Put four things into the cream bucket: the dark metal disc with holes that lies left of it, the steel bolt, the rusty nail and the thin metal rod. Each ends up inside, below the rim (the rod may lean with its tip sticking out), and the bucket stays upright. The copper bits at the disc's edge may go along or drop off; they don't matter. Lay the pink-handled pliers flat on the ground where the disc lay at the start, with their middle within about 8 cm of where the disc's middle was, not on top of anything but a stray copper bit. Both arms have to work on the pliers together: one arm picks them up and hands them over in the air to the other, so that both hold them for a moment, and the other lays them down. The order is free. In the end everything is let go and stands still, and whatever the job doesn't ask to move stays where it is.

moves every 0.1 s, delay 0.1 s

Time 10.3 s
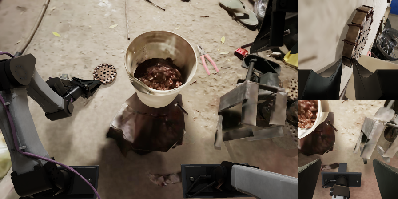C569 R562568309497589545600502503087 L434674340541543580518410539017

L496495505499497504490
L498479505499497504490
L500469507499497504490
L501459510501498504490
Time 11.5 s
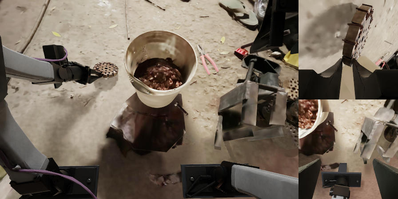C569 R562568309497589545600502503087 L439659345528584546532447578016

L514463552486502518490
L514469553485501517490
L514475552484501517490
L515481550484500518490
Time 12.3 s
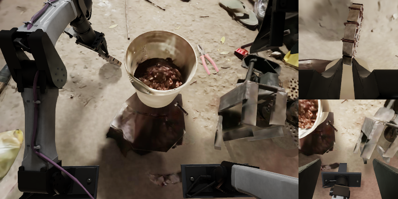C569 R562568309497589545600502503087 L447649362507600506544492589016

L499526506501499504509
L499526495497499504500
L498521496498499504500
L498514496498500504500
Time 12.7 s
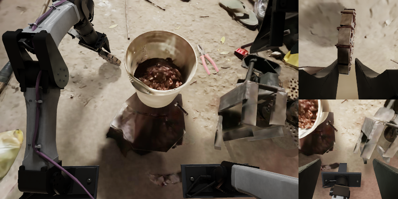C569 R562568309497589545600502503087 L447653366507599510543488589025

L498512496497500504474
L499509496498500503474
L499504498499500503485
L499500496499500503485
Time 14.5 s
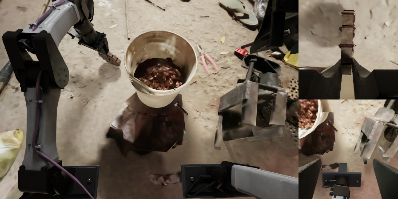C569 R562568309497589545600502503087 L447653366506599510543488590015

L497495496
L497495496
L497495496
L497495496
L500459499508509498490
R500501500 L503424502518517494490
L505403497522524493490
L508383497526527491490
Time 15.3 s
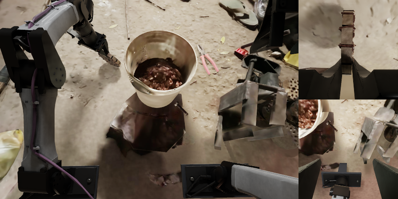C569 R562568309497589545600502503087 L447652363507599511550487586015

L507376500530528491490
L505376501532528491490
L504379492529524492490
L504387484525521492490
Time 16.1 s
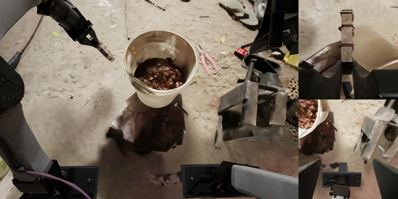C569 R562569309497589545600502503087 L448615350523593527575465556014

L510359473529502485490
L511359471530502485490
L524368472530503484490
L536374475531504484490
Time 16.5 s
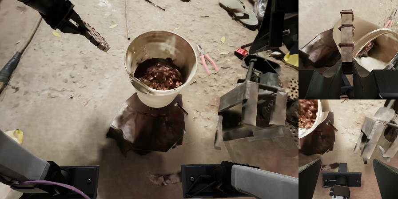C569 R562569309497589545600502503087 L449591341529588538572454551014

L551393480528502486490
L563410483525500489490
L575425488522498488490
L576434492519496488490
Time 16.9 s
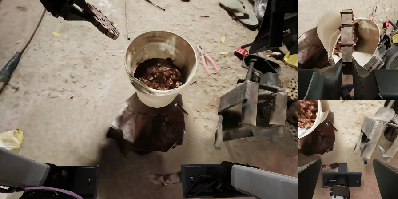C569 R562569309497589545600502503087 L463577339533581549571444543014

L572433494518493487490
L568432496517491486490
L567430500518490485490
L567429503519489485490
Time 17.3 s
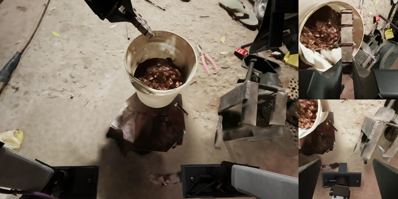C569 R562569309497589545600502503087 L488574337535577553569441541014

L562432503518488485490
L557434503518488484490
L543450507516489485490
L531464511514490487490
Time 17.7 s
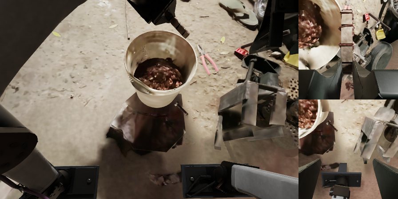C569 R562569309497589545600502503087 L512575336536574557566437541014

L516468512514491487490
L506473511514492488490
L503491513511493491490
L505498514510494492490
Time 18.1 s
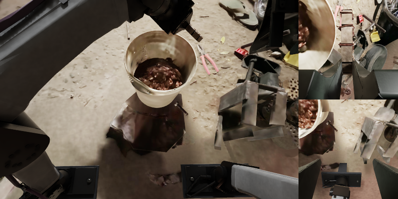C569 R562569309497589545600502503087 L521585339536571560563434541014

L507488515511495491490
L508482516512495490490
R490520498506498505493 L502500511506496496490
R480539495513496509493 L498524507500496501490
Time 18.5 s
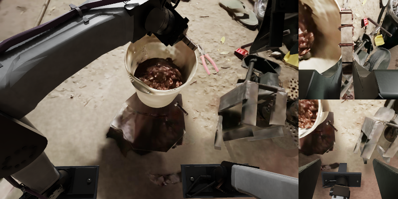C569 R562570310497587549600502503085 L521594341536569562561432540015

R471558489512494513489 L491546500494496507490
R467564489511493516493 L487568495490497512490
R466570493508492517489 L482589489485497517490
R465574493507491518492 L477608484481498521490
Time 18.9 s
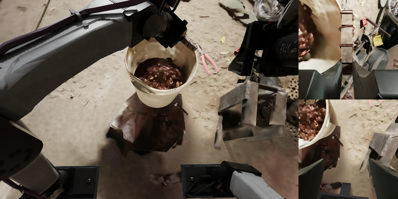C569 R556588309487577563599510509073 L521595340536569562560431541014

R466573494507491517488 L477606485482499521490
R467572492507491517492 L478599486483499520490
R469577491501492515494 L478599485480498527540
R469584489496493512500 L477600484477498535540
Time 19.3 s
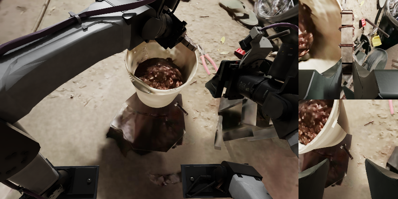C569 R547616309471563572596522520060 L518598340532572562561435544023

R474585489493496508500 L481596485478499533533
R500500500500500500500 L500500500500500500500
R500500500500500500500 L500500500500500500500
R502481517511499498500 L495470497503500496500
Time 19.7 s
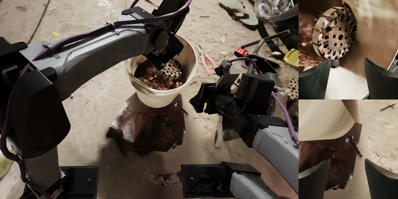C569 R543632305465565567594528521059 L516619336521585548570453553056

R500498511504499499500 L494468498503499499500
R499509497496499500500 L499469506506499497500
R500507498497500500500 L499469506506499497500
R500507498 L499469506506499497500
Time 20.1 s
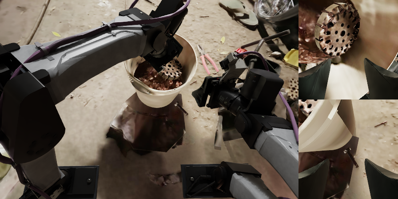C569 R543628309466559573594525523059 L515619334521586546571454554056

R500507498 L499470506506499497500
R495523493493499502500 L489436501508500492500
R490540488489499503500 L480403495511502487500
R488557483486499503500 L466391492514504482500
R488563483487500503500 L457398490516505480500
R490562486490501502500 L442434482514507480511
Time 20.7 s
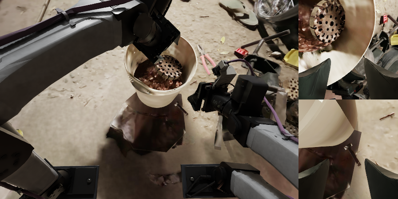C569 R541639308464562569593527524059 L510597332532578553564441548056

R491562486491501502500 L435465476512510481511
R492553486491501501500 L429480470510513481514
R494545486491501501500 L431478468511515480508
R494536491494501500500 L434474465512517479512
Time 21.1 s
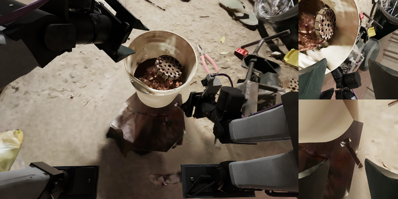C569 R539656306464565567593529523059 L486586328550561561550422537072

R495534494495501500500 L438472463514518478508
R496526492494501500500 L445477462513518480510
R498517492495501501500 L451481461512518481505
R500507496 L463493467508516487500
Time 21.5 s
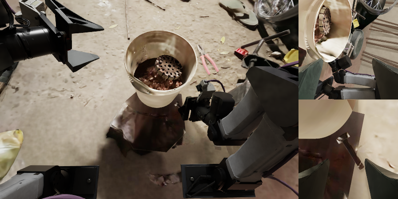C569 R537664305464566566593529522059 L462582321566543562534410526085

R500507493496500501500 L470503473506513492500
R500508492495500501500 L486503481506510496500
R499507493496499501500 L494502489506507499500
R498506495497499501500 L501500493504505500500
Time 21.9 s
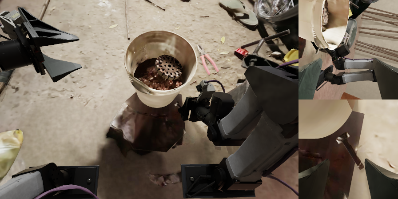C569 R537664304464566566593529521059 L452583314575534557527406520086

R498506495497499501500 L501502497502502501500
R498506495497499501500 L500502498
R498506495497499501500 L500501498
R498506495497499501500 L500501498
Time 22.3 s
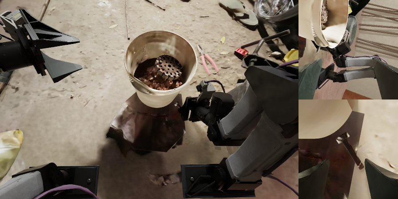C569 R537664304464566566593529521059 L453583314576533556527406519086

R498505495 L500501498
R499503497 L500501498
R499502499 L500501498
L500501498
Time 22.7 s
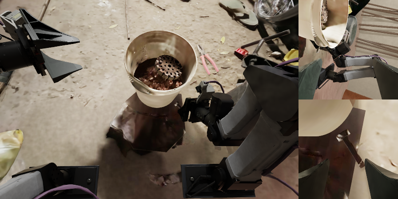C569 R537665303463567564593530521059 L453583314576533556527406519086

L500501498
hold
hold
hold
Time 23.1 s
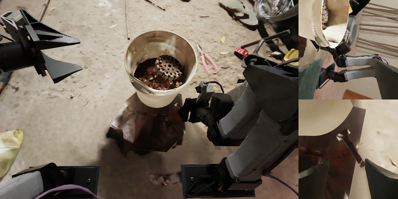C569 R537666303463567564593530521059 L453583314576533556528406518086

hold
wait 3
R498504509501501499500
R495508515502501499500
R496510517503501499500
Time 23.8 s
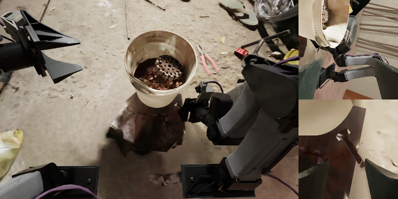C569 R537667304463568564593531521059 L453583314576533556528406518086

R496511514503502499500
R499513508
R500514503
R501511501
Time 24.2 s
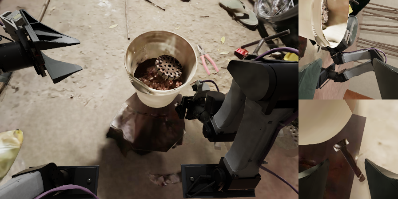C569 R535671308463566565593530522059 L453583313576533556528406518086

R501508502
R501508500499501499460
R501509498498501499460
R501509496497501499460
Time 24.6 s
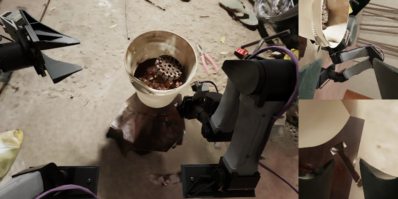C569 R535672309462564567592530523034 L453583313576533556528406518086

R504507496498502497474
R504508496498503497474
R504508496497502498474
R504508496497502498490
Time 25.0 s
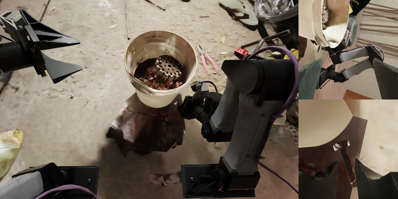C569 R534672309461563567592531524026 L453583313576533556528406518086

R504508496497502497490
R506486500500502498490
R510464504504501499490
R511450503506501498490
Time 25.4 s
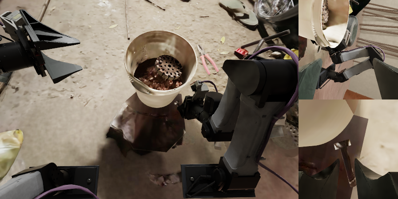C569 R535671308461565565592532523023 L453583313576533556528406518086

R511443505509500498479
R506460504508499499479
R503477504507499499479
R500499494500499499490
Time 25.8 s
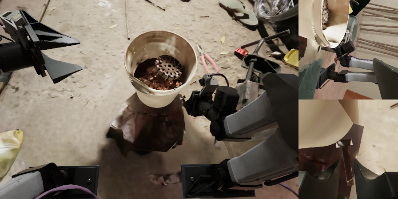C569 R538658309463563568593530523022 L453583313576533556528406518086

R500509487495500499490
R500508489496500499490
R500506491
R500503494
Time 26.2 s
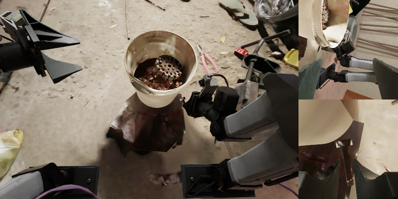C569 R538659307463565566593530522022 L453583313576533556528406518086

R500502495
R500501495
R501501495
R501501495
R501501495
R501501495
R500501496
R500501495
R501501496
R501501496
R500501496
R504470496502500499490
R508439496504500499490
R511409507512499499490
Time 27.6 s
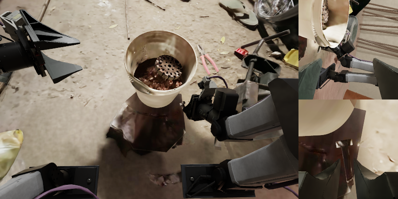C569 R538656300463572559593533518022 L453583313576533556528406518086

R511402514516499499490
R509406511514498498490
R509409506512498498490
R509409505511498498490
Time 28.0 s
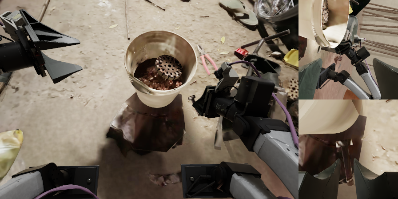C569 R541631300463569562593532519022 L453583313576533556528406518086

R509409504511498498490
R500421510508496496490
R492434516504495494490
R475453531499490487490
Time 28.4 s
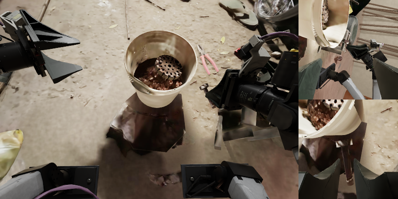C569 R542603301463568563593530522022 L453583313576533556528406518086

R462468542496486480490
R459481554497488479490
R463489560500492480490
R468493564502495482490
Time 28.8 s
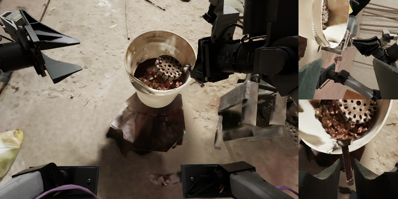C569 R528598313463578550591518538022 L453583313576533556528406518086

R469495565502494483490
R475504558504495486490
R479513550506495489490
R490533528505498492490
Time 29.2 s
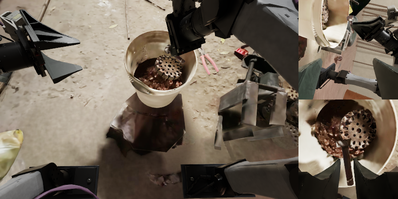C569 R515601332471585545589506546022 L453583313576533556528406518086

R496548514504499494490
R502550501502500495490
R503550495499500495490
R502539497499500496490
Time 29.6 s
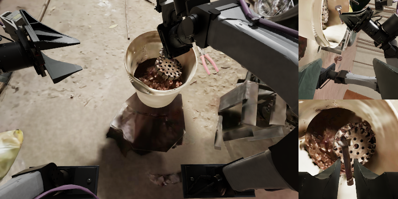C569 R513617337473584548588501547022 L453583313576533556528406518086

R501530498500500497490
R501519498
R501511497
R502505498
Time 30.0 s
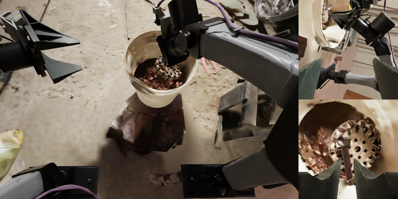C569 R513624337474584547588501547022 L453583313576533556528406518086

R503503499501501499490
R503503499
R502502499
hold
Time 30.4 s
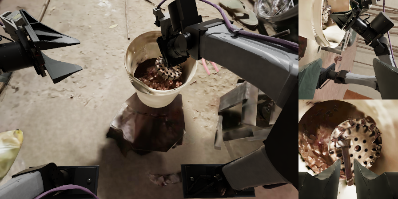C569 R514625337474585546588501547022 L453583313576533556528406518086

hold
R502501500
R502501500
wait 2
R502503497500500499520
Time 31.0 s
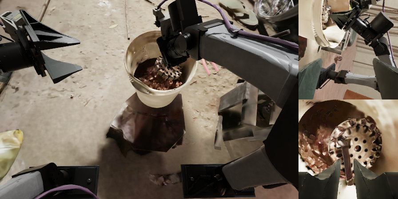C569 R514625337474585547588501547022 L453583313576533556528406518086

R502505495499500499520
R502503496499500499517
R501501498
R500468502503500500500
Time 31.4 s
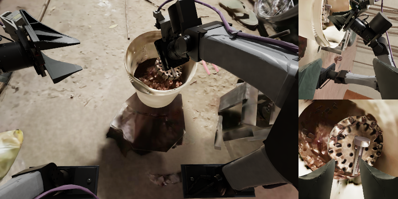C569 R514626336475585546589501547040 L453583313576533556528406518086

R499437505506501502500
R504415514510503503500
R508401524514506504500
R525431534511505503522
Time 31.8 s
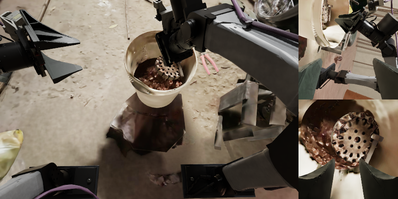C569 R515614335475586544589502546040 L453583313576533556528406518086

R543466545506505502522
R557493550502504501525
R558508551500502501512
R556514548501499501507
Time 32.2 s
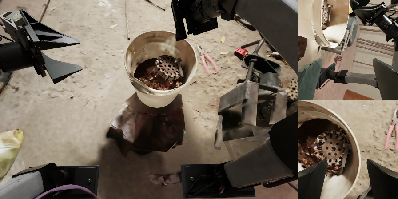C569 R529602350479582553593500537070 L453583313576533556528406518086

R555513549503498502500
R555515548504497502500
R556518548503497501500
R552523545503497501500
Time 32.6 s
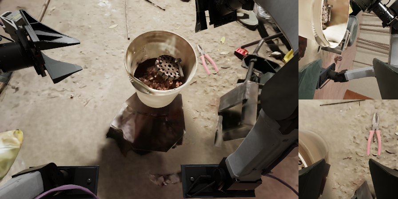C569 R550610367480582554594501533073 L453583313576533556528406518086

R548527543503497501500
R537536537503497501500
R529543534504496501500
R516560525502496501500
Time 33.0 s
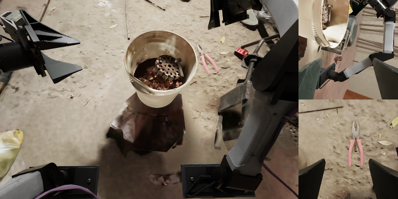C569 R566622380481581556595500532073 L453583313576533556528406518086

R507573516500497502500
R500577509498497502500
R497581503496498502500
R497565503497498502500
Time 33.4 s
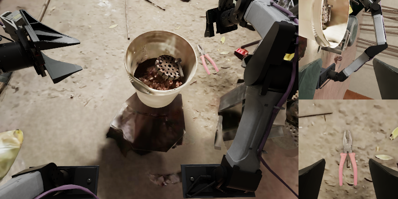C569 R569642388480578559594498533073 L453583313576533556528406518086

R496547503498498502500
R496531506
R497523509502498501500
R497514510502498501500
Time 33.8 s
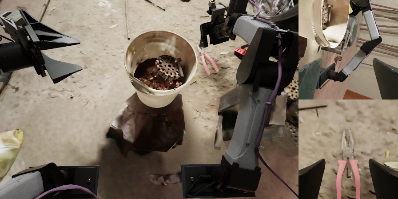C569 R569658389480580557594500534073 L453583313576533556528406518086

R497506507
R496504502500499501500
R495508497498499501500
R496508497
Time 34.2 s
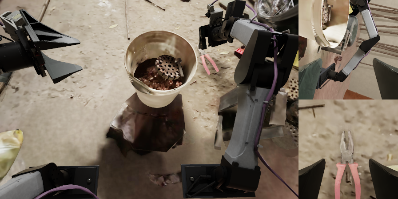C569 R569661389480580557594500534073 L453583313576533556528406518086

R497508497
R497507497
R497507497
R497507497
R497508497
R497507497
R497507497
R497507498
R497507497
R497507497
R497507497
R497507497
R498519496498499501488
R499530495498499501488
R500534495498498501485
R500532494498498501492
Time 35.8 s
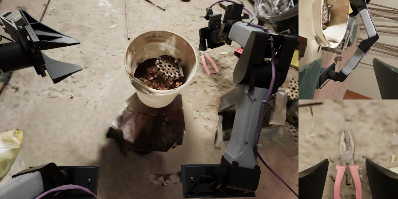C569 R569668389480581555594501534059 L453583313576533556528406518086

R499525496499498501495
R499519499
R499516499
R499514500
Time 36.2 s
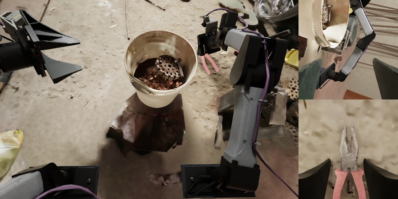C569 R569674388479581554594501534055 L453583313576533556528406518086

R499509500501499500460
R499508499500499500460
R499508497499499501462
R499508497499499501473
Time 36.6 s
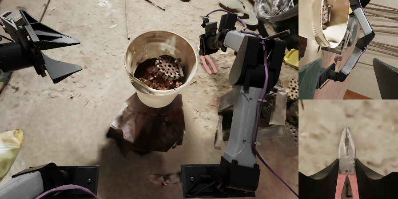C569 R569675389479581556594500534028 L453583313576533556528406518086

R499508497499499501473
R498508497499499501473
R498508497
R498508497
R499509497
R499509497
R495468508506498500490
R490427519512498500490
R489415516512498500490
